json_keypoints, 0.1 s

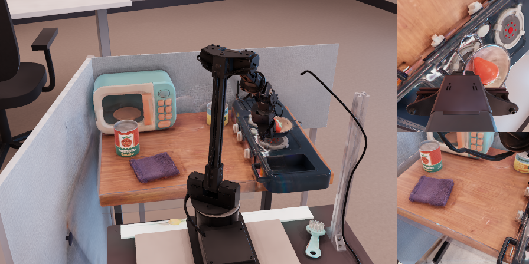R 271 -194 88, 34 -25 -91, 74 -53 42, 6. Camera -747 144 696, 86 -13 -50, -15 -99 0
{"arm": {"points": [230.5, -164.5, 196.7, 261.7, -187.0, 82.3, 281.2, -201.0, 93.4]}}

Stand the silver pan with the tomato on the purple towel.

{"arm": {"points": [220.7, -118.6, 223.9, 259.1, -140.0, 111.8, 275.0, -148.4, 120.6]}}
